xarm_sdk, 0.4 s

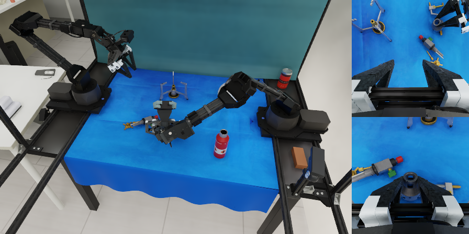R -121 56 53, 82 24 -51, 24 -97 -7, 27. L -1 212 227, 0 -58 -81, -100 2 -1, 55. Camera -819 -128 792, 70 13 -70, 17 -99 -1
right.set_servo_cartesian([-121.1, 55.8, 52.8, -171.8, -58.7, 6.6])
right.set_gripper_position(414)
left.set_servo_cartesian([-1.0, 212.0, 226.7, -179.3, -35.6, -91.6])
left.set_gripper_position(841)

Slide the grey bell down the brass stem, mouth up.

right.set_servo_cartesian([-121.6, 55.4, 69.4, -171.4, -58.3, 6.1])
right.set_gripper_position(0)
left.set_servo_cartesian([-1.3, 211.9, 226.9, -179.2, -35.6, -91.6])
